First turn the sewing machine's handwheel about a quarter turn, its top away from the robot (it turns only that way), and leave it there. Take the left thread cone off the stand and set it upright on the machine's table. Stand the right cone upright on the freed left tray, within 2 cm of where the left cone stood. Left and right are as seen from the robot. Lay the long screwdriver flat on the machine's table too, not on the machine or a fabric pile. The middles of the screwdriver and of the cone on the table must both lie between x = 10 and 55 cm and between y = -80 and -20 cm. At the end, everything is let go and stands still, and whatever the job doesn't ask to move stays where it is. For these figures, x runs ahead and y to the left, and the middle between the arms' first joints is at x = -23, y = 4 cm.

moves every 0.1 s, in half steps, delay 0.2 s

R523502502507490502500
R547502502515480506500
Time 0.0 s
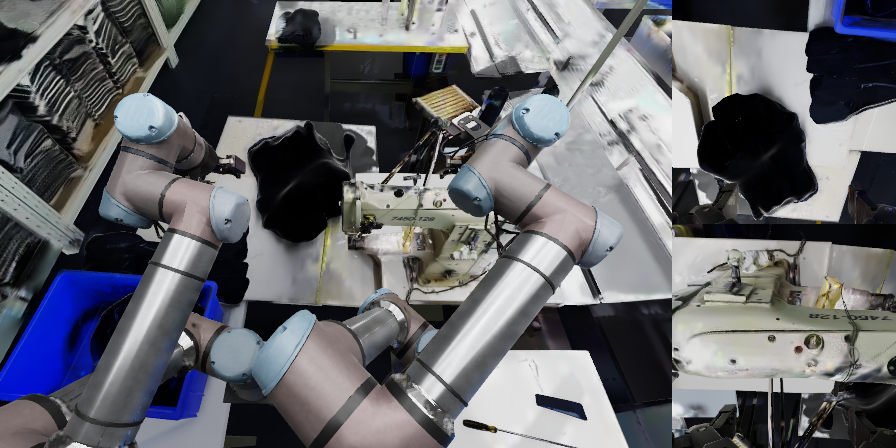C557 R572649383499588547400499500088 L428649382500589546400501499087

R584506503525462511500
R613506504534450513500
R642506503543438516500
R661504505552430519500
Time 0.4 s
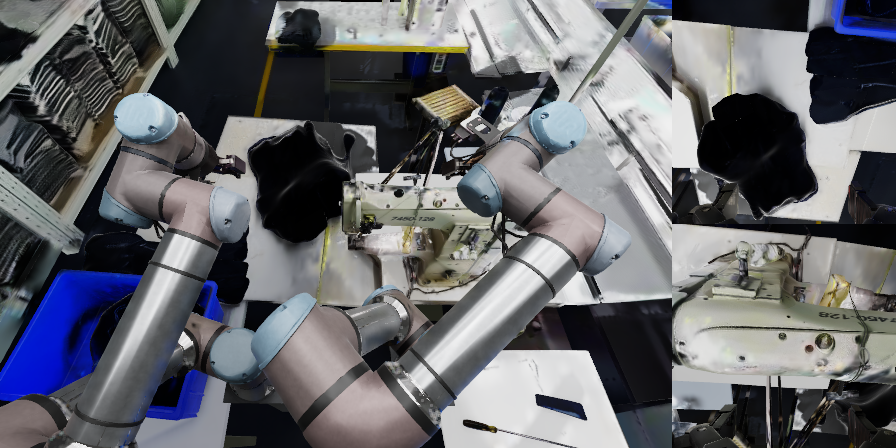C557 R577650383493586551400497492088 L428649382500589546400501499087

R675502506556426520500
R684502504559422521500
R694504503563420522500
R698504502563418522500
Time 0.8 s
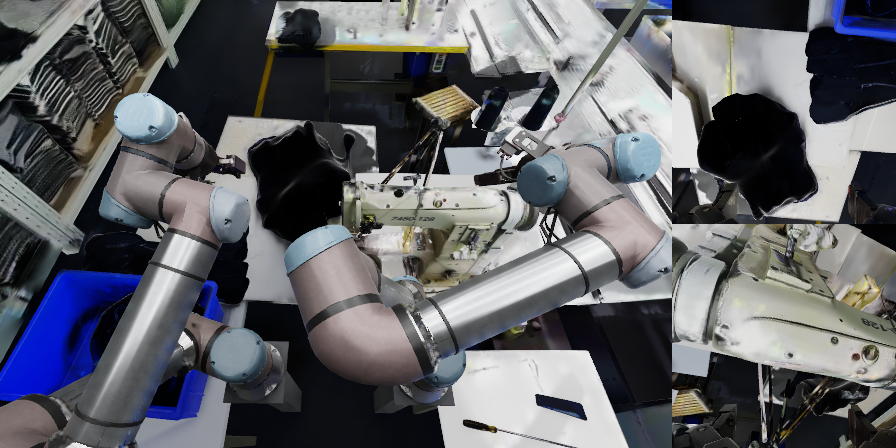C557 R594651384471575559407493464088 L428649382500589546400501499087

R700510501565416524500
R700516501565416524500
R689534500563416525500
R675552499562418524500
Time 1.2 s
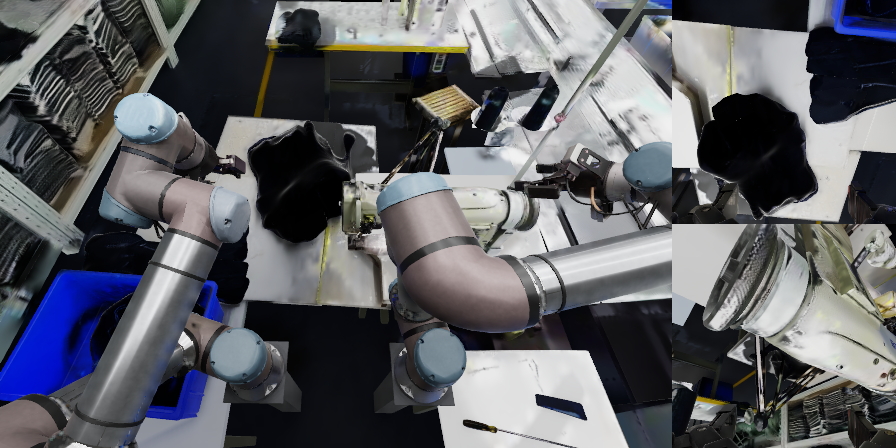C557 R615652384445557561424497435088 L428649382500589546400501499087

R652578497560418525500
R631600497559418523500
R597622497559420523500
R568638497556420523500
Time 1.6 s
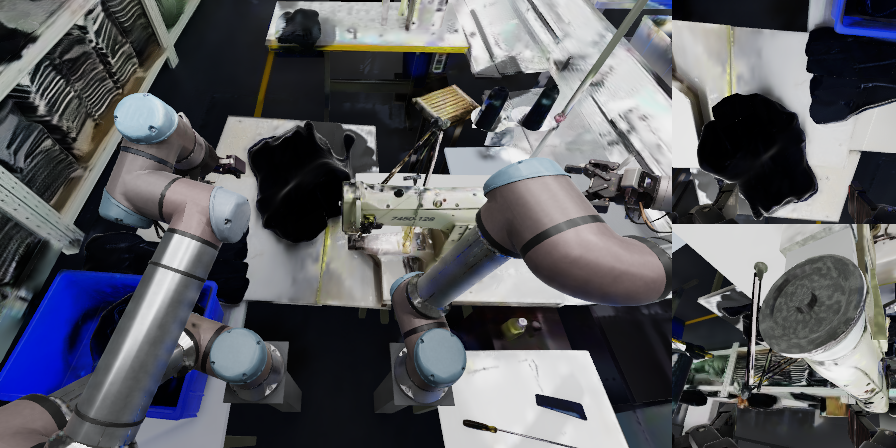C557 R637657384421536549451510413088 L428649382500589546400501499087

R526638496552426521500
R493632498548432520500
R460612500538446517500
R436592502530456514500
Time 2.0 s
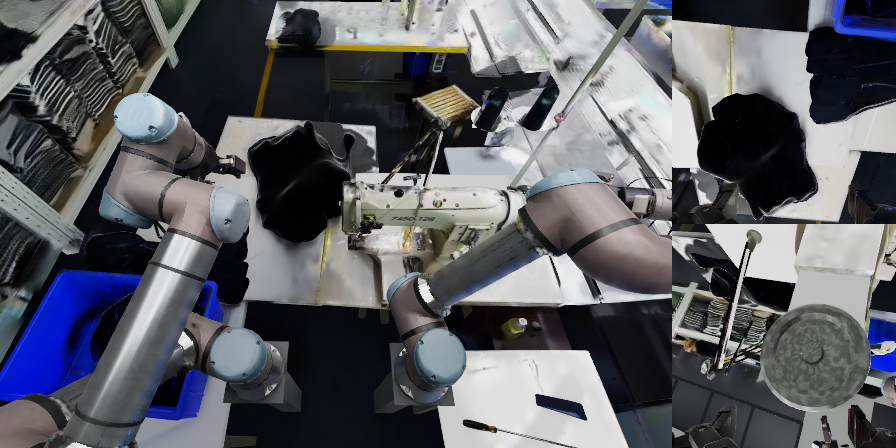C557 R646672384405520526480528406088 L428649382500589546400501499087

R429564503521472509500
R429544503512482505500
R447526503507490502500
R464512501
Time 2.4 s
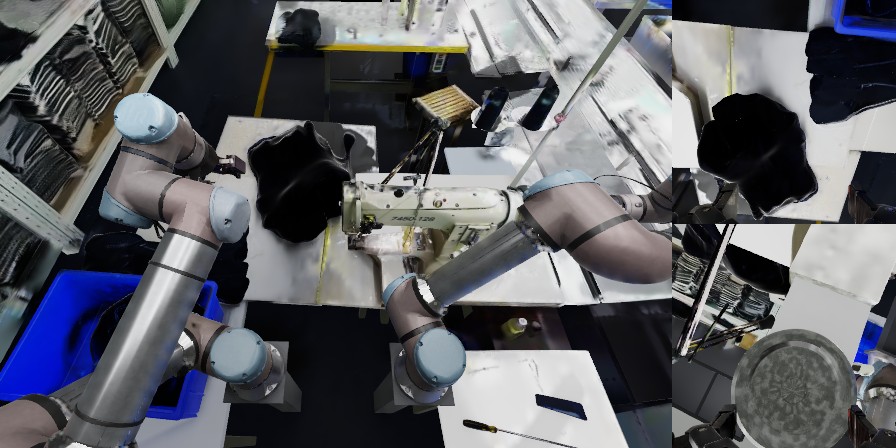C557 R640684384401511509496540409088 L428649382500589546400501499087

R480504501
R489502499
R494500500
hold
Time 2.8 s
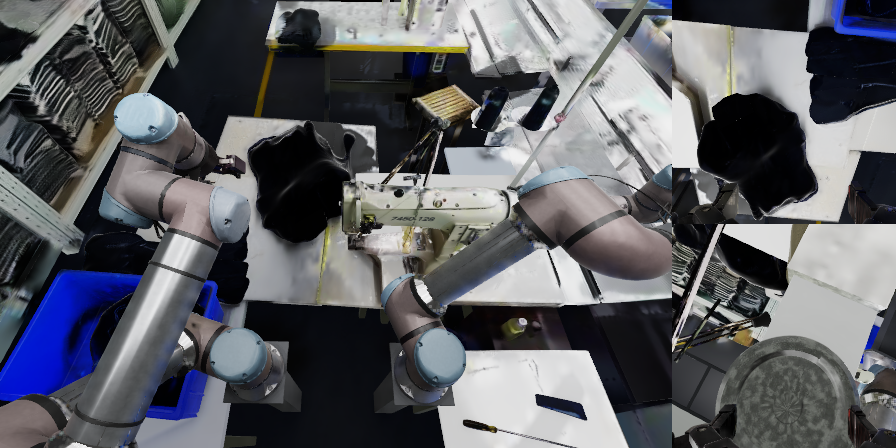C557 R635686384401511506499542409088 L428649382500589546400501499087

hold
hold
hold
hold
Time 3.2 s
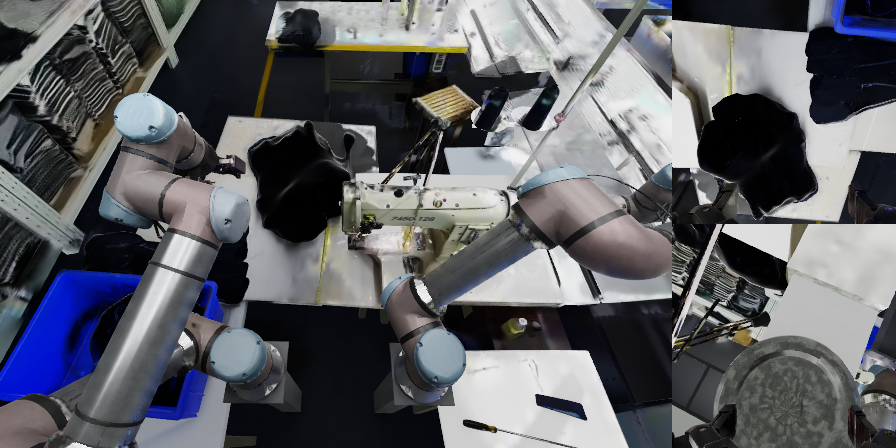C557 R634686384401511506499542409088 L428649382500589546400501499087

hold
R490498503
R480496504
R477498504
R478498505
R483500504
R487500503
R490500501480504501500
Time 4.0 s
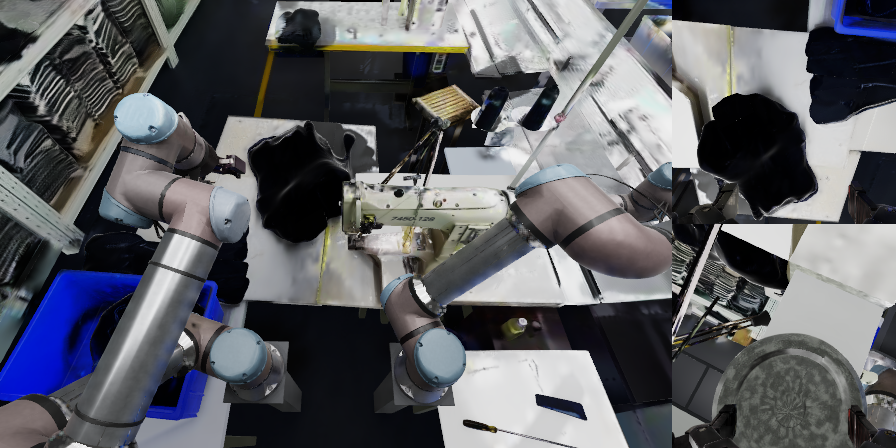C557 R632686384401511506499542409088 L428649382500589546400501499087

R493502501460506502500
R494502500441508505500
R497502500429508505500
R498500501424508506500
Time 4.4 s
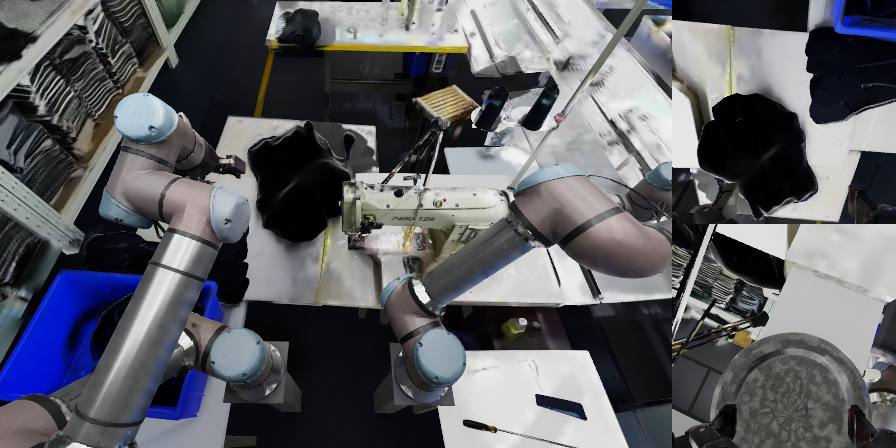C557 R631686385401511506498536407088 L428649382500589546400501499087

R500500500421508506500
R500500500419508506500
R500500500419508506500
R501500502419508506500
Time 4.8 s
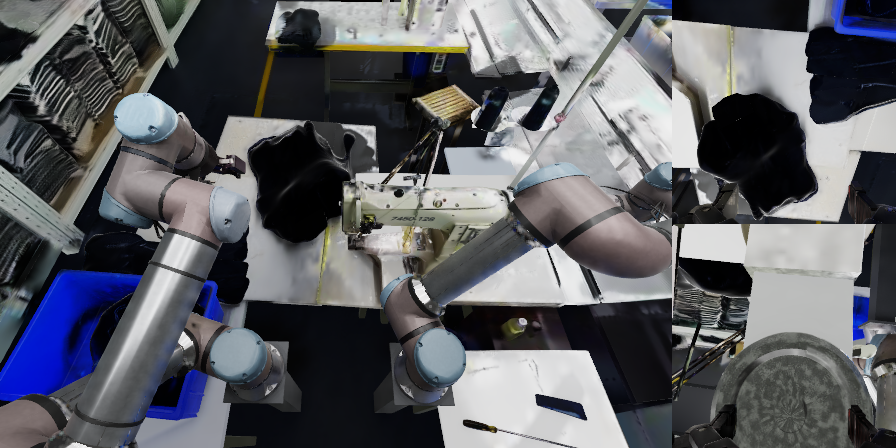C557 R630686385401511506494507400088 L428649382500589546400501499087

R501500502419508506500
R501502502417510507500
R501502502416510506500
R500502500416510506500
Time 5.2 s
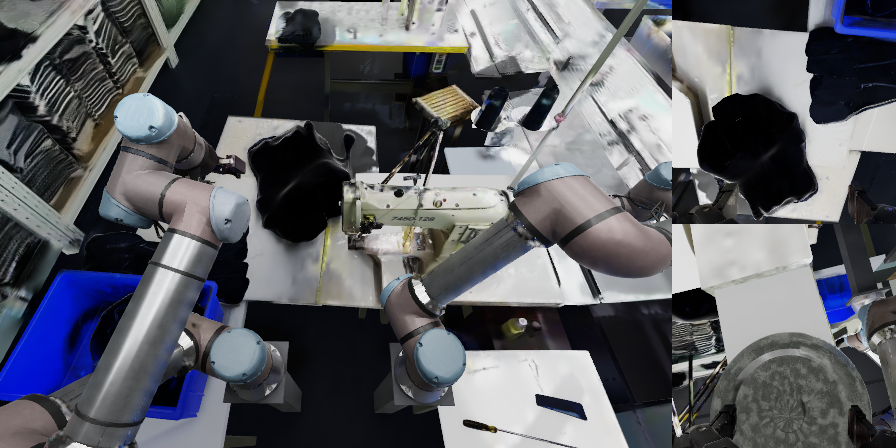C557 R630686385401511506491473404088 L428649382500589546400501499087

R500502500416510506500
R500502500419510506500
R500500500419508506500
R498500501419508506500
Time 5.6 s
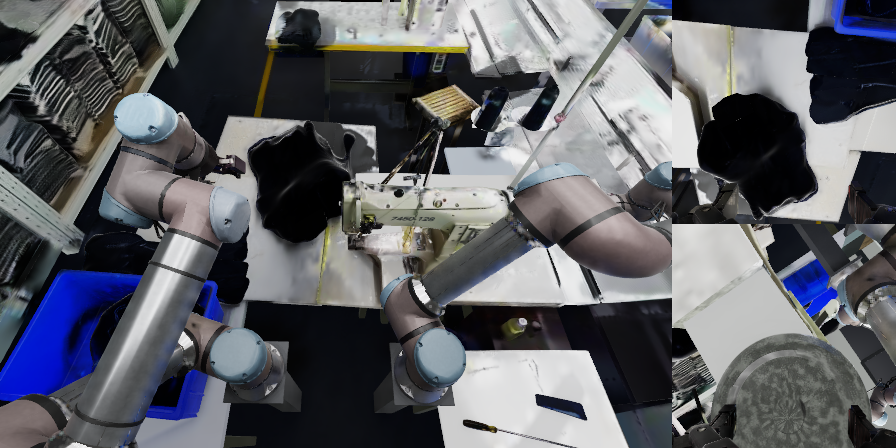C557 R630686385401511506489442420088 L428649382500589546400501499087

R498500501419508506500
R498500501417508507500
R500500503417510507500
R500502503417510507500
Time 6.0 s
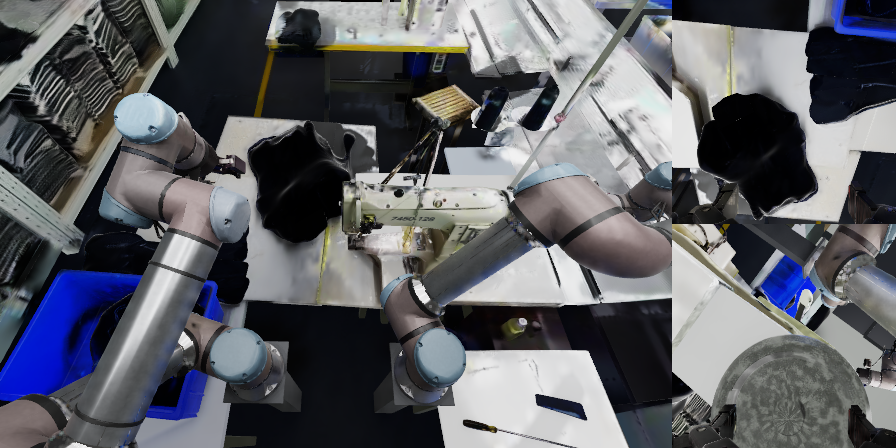C557 R630686385401511506487418444088 L428649382500589546400501499087

R500502503417510507500
R500502503419510506500
R500502503419508506500
R501502502437506503500
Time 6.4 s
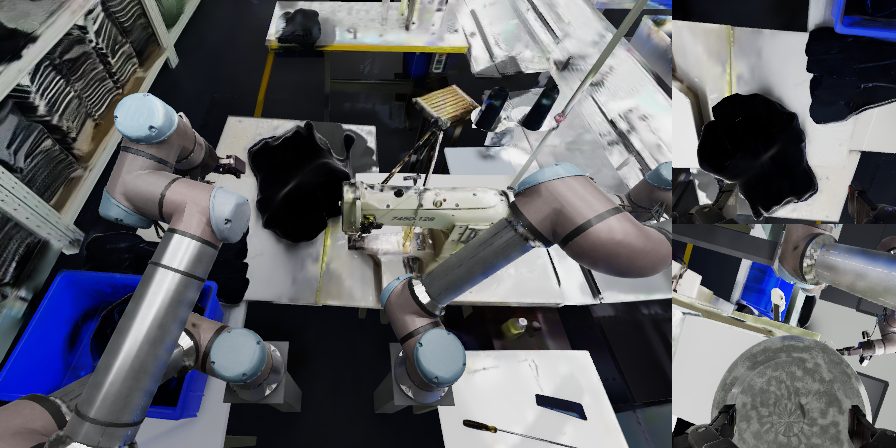C557 R630686385401511506488404476088 L428649382500589546400501499087

R500502500456504503500
R500502500476502502500
R500502500486502502500
R498502501494500502500
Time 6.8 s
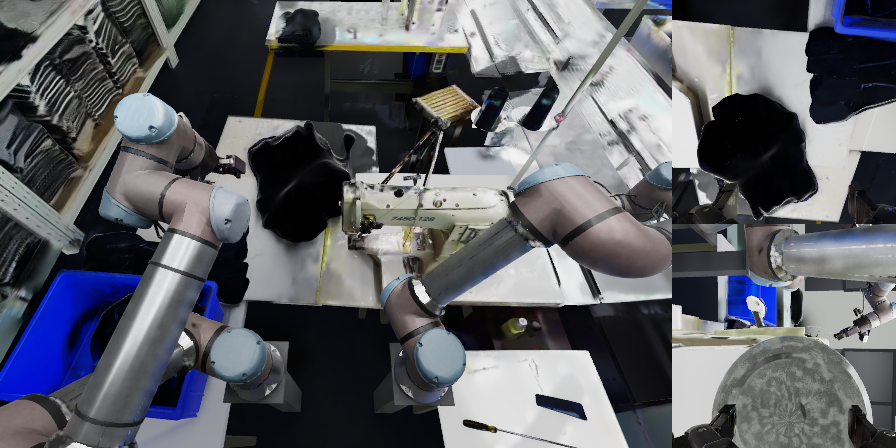C557 R630686385401511506489401503088 L428649382500589546400501499087

hold
hold
hold
hold
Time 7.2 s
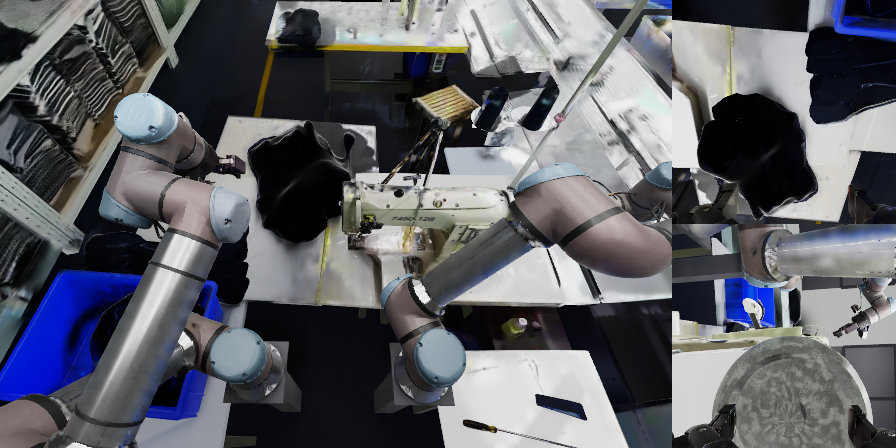C557 R630686385401511506490401507088 L428649382500589546400501499087

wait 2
R511502501
R521500500
R536494509503502495500
R550486518507502489500
R563470544516504476500
R574454569527504464500
R571434597537506451500
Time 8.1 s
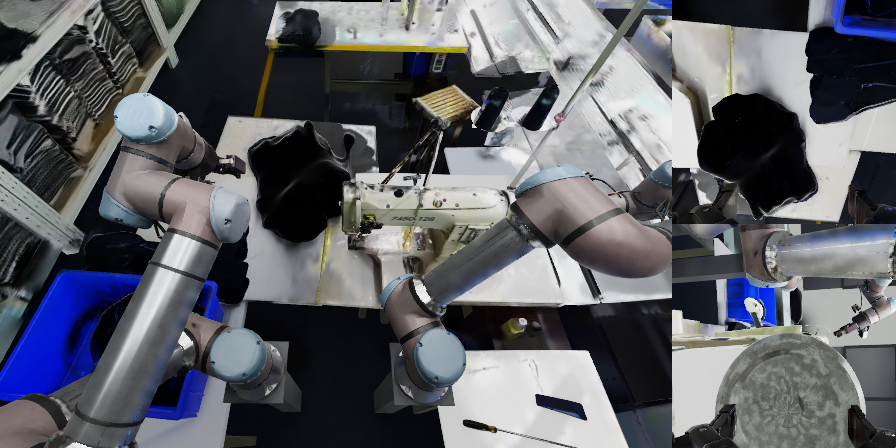C557 R634685386401512506488401506088 L428649382500589546400501499087

R567418619545506438500
R551404635551508430500
R537390646554508425500
R514382653558510422500
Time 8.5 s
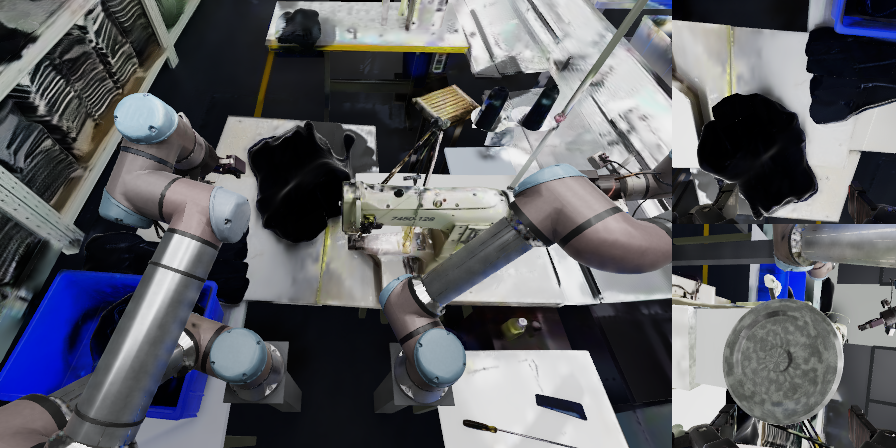C557 R642678396405530511470405493088 L428649382500589546400501499087

R500378657559508421500
R480384659559508421500
R464390662559508421500
R443404661559508421500
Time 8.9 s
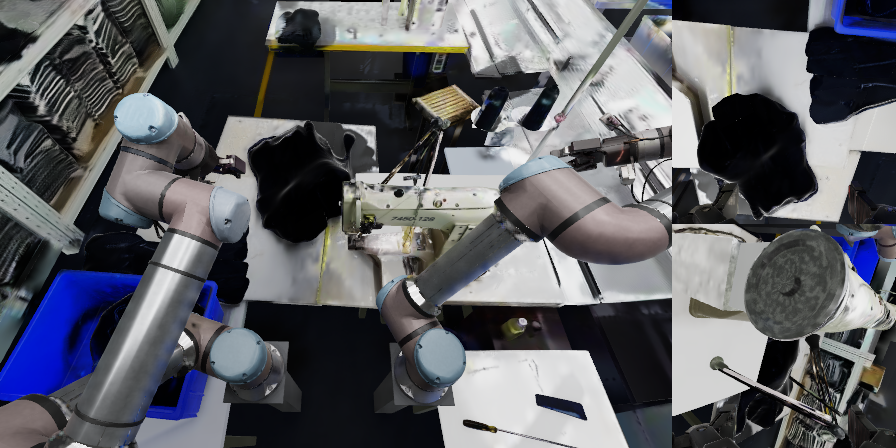C557 R645665414420554525441424474088 L428649382500589546400501499087

R425414663559510421500
R413424657559508424500
R405432654556508427500
R411444633551506436500
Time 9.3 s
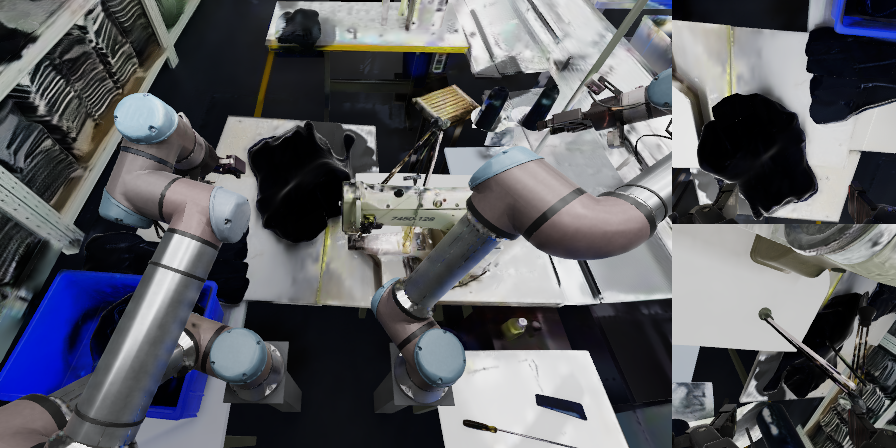C557 R640654434442570542419455462088 L428649382500589546400501499087

R418452617543506445500
R441466582531504463500
R462478551519504476500
R479488528511502488500
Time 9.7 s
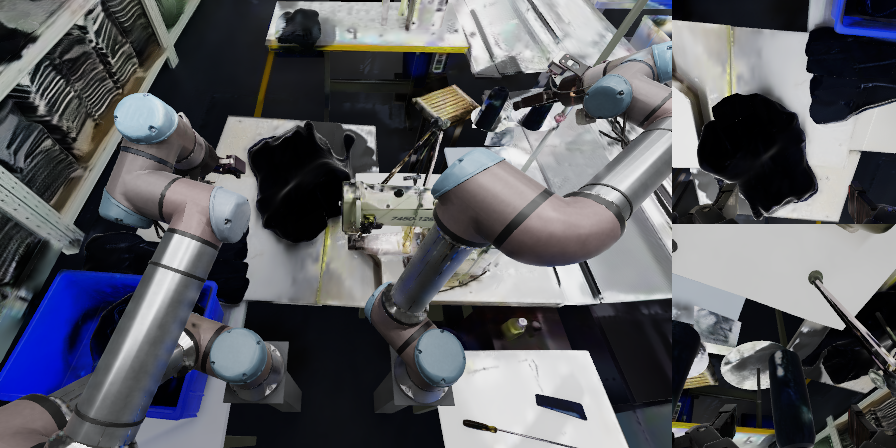C557 R629647450464572559410489458088 L428649382500589546400501499087

R490494513505502493500
R495498507
hold
hold
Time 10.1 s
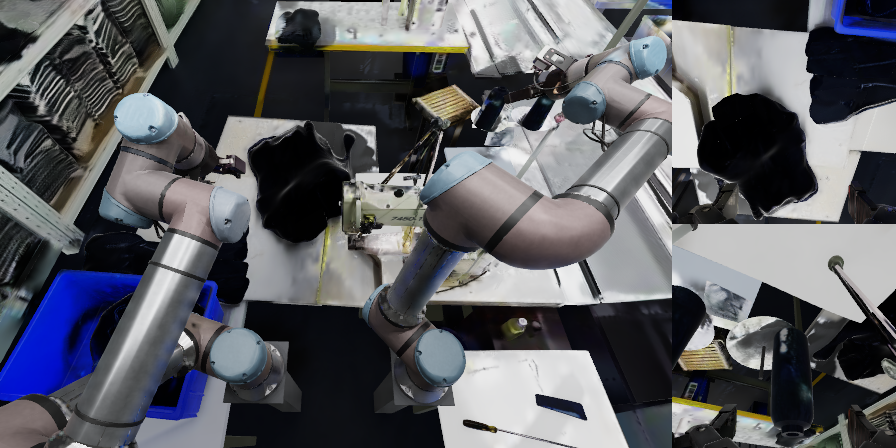C557 R626645455470571564409498459088 L428649382500589546400501499087

hold
hold
hold
hold
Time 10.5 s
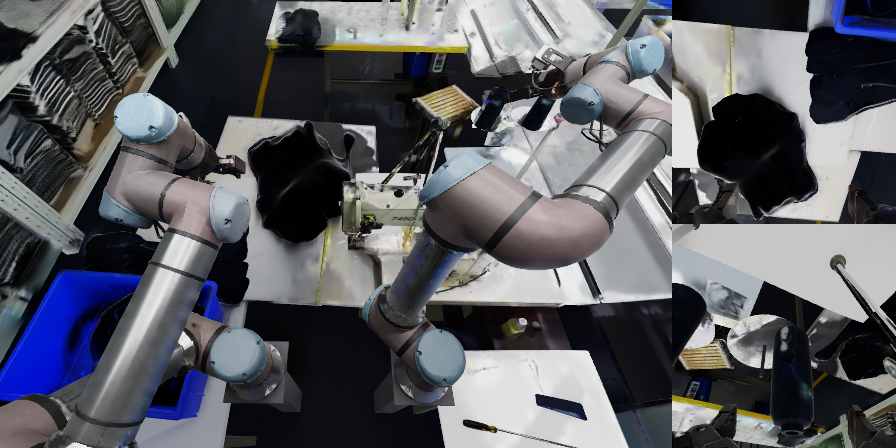C557 R625645456471571564409499459088 L428649382500589546400501499087

R495514510
R488528523
R480546538
R474564553
R471568559
R471570561
R474562553
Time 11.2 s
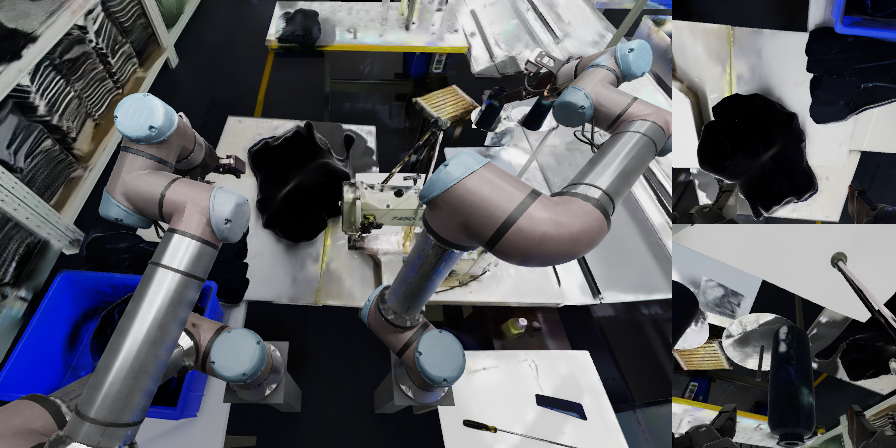C557 R623649459470571564409499459088 L428649382500589546400501499087

R481552545
R486538530500500500460
R491524521500500500460
R496516511500500500460
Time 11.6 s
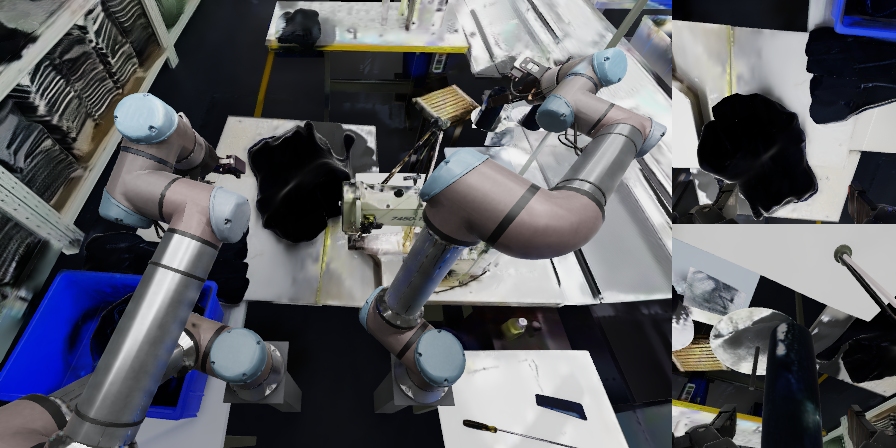C557 R620656466470571564409499459088 L428649382500589546400501499087

R498510507
R500506503500500500460
R500504503500500500460
R501504502500500500460
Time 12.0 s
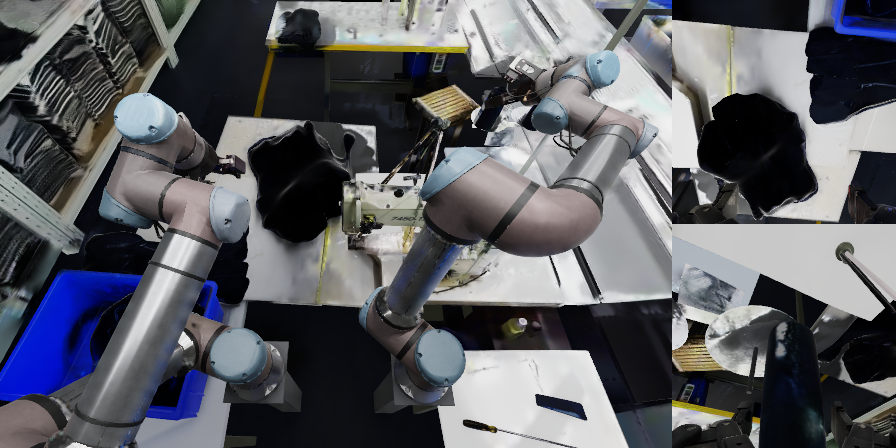C557 R620658467471571564409499459058 L428649382500589546400501499087

R500504500500500500460
R500504500500500500460
R500504500498500501460
hold
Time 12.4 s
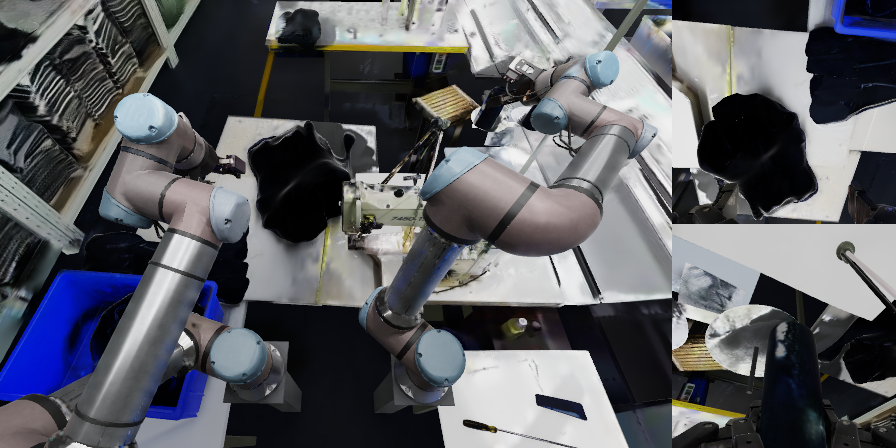C557 R620658468471571564409499459049 L428649382500589546400501499087

hold
hold
hold
R499490498
R499476498
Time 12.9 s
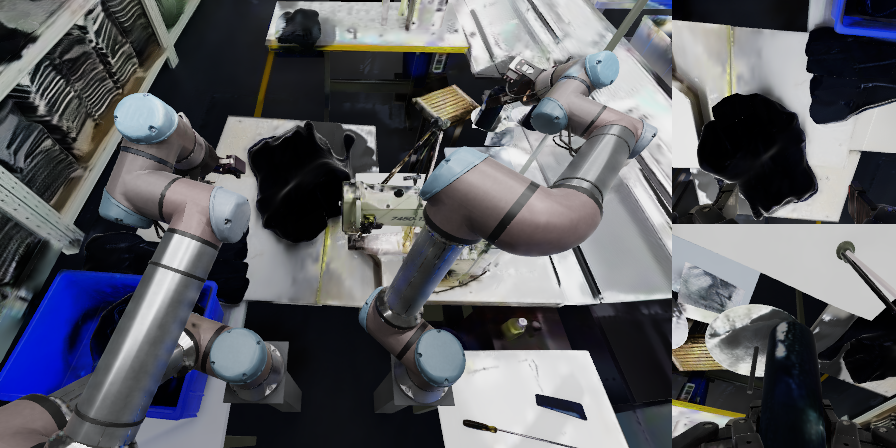C557 R620658468471571564409499459049 L428649382500589546400501499087

R499460498
R500444500
R500448500
R500460500
R499472498
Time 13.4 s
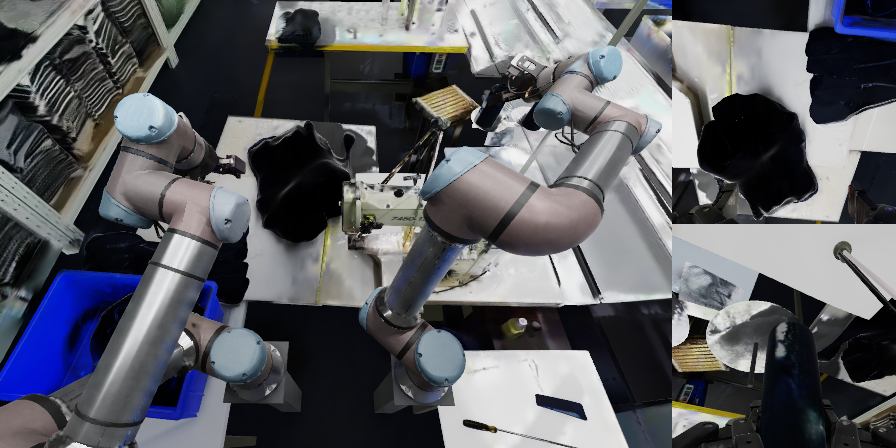C557 R619655468470571563409498459049 L428649382500589546400501499087

R499480498
R500486497
R500492497
hold
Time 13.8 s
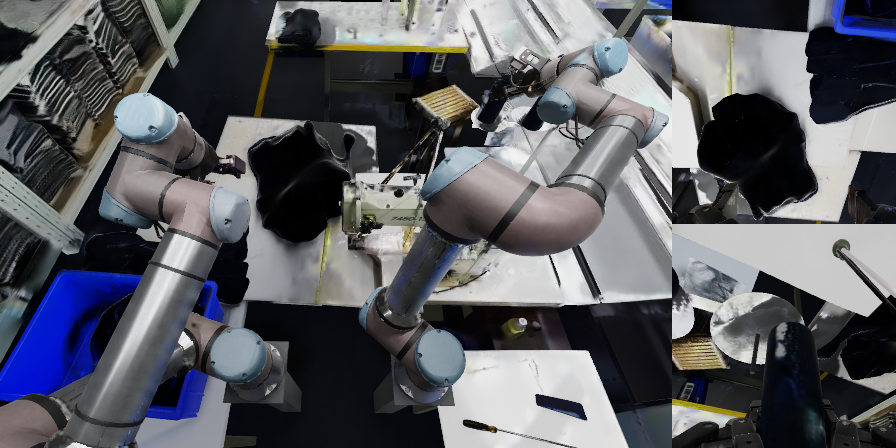C557 R619652468470571563409498459049 L428649382500589546400501499087

hold
R501504502
R501506502
R501506502
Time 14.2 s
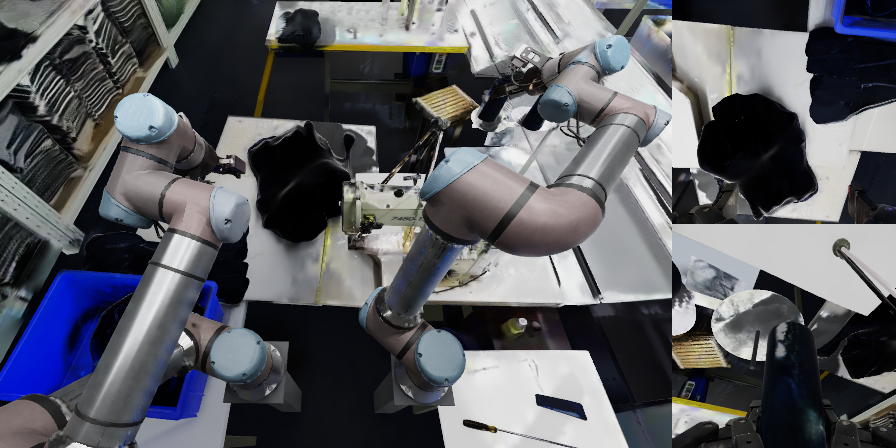C557 R619651468470571564409498459049 L428649382500589546400501499087

R500506500
R500506500
R500504500
hold
